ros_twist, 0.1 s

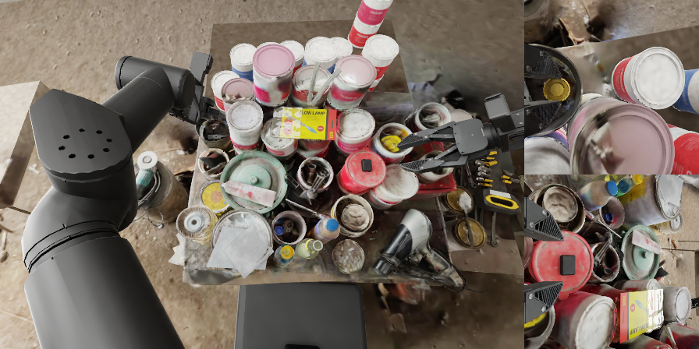R 463 -129 288, -3 71 -71, 100 4 0, 49. L 610 396 161, 39 -8 -92, -17 -98 1, 27. Camera 171 204 845, 35 2 -94, 9 -100 1

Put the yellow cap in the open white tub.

right_twist: {linear: {x: 0.000, y: 0.000, z: 0.000}, angular: {x: 0.00, y: 0.00, z: 0.00}}
right_gripper: {position: 0.050}
left_twist: {linear: {x: -0.010, y: -0.001, z: 0.008}, angular: {x: -0.01, y: -0.01, z: -0.06}}
left_gripper: {position: 0.020}
